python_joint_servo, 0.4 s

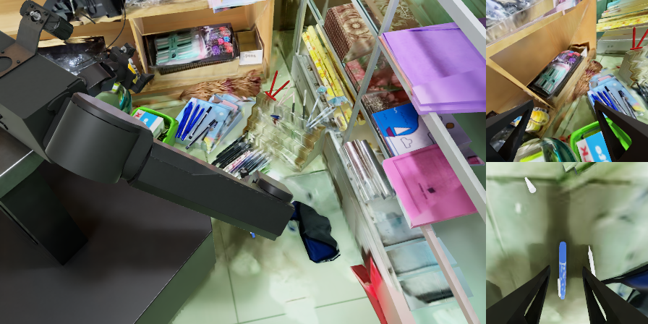R joints -35 39 90 -64 -52 5 37, 332 -280 25, 7 5 -100, 74 -67 1, 50. L joints -5 -12 -5 105 -6 -2 -33, 435 230 291, 92 1 -39, -12 -94 -30, 99. Camera -190 -631 1181, 47 34 -81, 59 -81 0
right.servo_j([-0.606, 0.685, 1.571, -1.120, -0.908, 0.087, 0.639])
right.gripper.move(0.050)
left.servo_j([-0.083, -0.211, -0.092, 1.833, -0.100, -0.043, -0.571])
left.gripper.move(0.099)

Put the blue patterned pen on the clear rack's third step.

right.servo_j([-0.589, 0.657, 1.581, -1.064, -0.903, 0.104, 0.615])
right.gripper.move(0.049)
